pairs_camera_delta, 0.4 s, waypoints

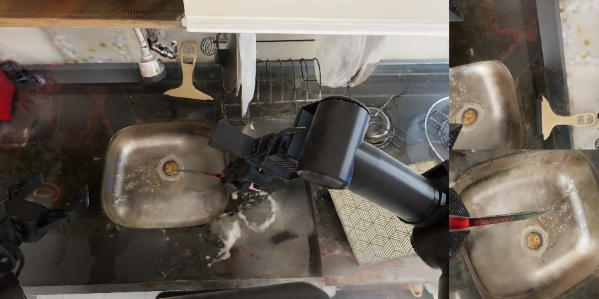R 8 65 761, -42 23 88, 31 -87 38, 13. L -344 67 704, 21 -46 86, 97 23 -11, 103. Camera 845, 2 -39 -92

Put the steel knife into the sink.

R: position x=-130 y=+18 z=+97 rotation rx=+0.2 ry=-0.8 rz=-1.0 grip=-13
